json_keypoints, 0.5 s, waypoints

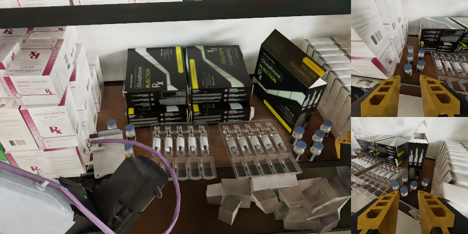R 285 -380 102, 85 38 -35, 42 -91 5, 31. L 280 105 85, 92 13 -38, 14 -99 -2, 33. Camera -86 6 569, 70 -6 -71, -8 -100 0
{"right": {"points": [182.4, -425.1, 144.6, 274.3, -356.8, 100.9, 295.6, -402.6, 103.2]}, "left": {"points": [170.3, 88.5, 130.2, 283.8, 78.4, 84.3, 276.6, 130.6, 85.2]}}

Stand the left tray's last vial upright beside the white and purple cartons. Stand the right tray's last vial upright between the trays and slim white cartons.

{"right": {"points": [167.4, -421.7, 156.4, 250.9, -357.0, 94.3, 270.9, -402.4, 93.7]}, "left": {"points": [156.0, 91.9, 155.2, 262.9, 77.9, 96.2, 257.3, 130.3, 97.3]}}
